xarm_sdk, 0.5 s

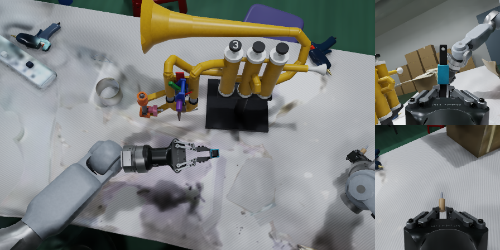R 545 -406 78, 62 -31 -72, -55 -83 -12, 13. L 398 48 225, 25 -97 7, -91 -26 -33, 15. Camera 95 58 1046, 41 9 -91, 21 -98 0
right.set_servo_cartesian([544.9, -406.2, 78.4, -170.4, -43.2, -40.1])
right.set_gripper_position(109)
left.set_servo_cartesian([397.7, 47.8, 224.8, -78.6, -70.2, -176.2])
left.set_gripper_position(124)

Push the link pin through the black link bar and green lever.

right.set_servo_cartesian([528.4, -349.8, 116.1, -161.1, -41.3, -42.8])
right.set_gripper_position(0)
left.set_servo_cartesian([400.9, 66.7, 240.4, -72.1, -72.6, -173.7])
left.set_gripper_position(0)
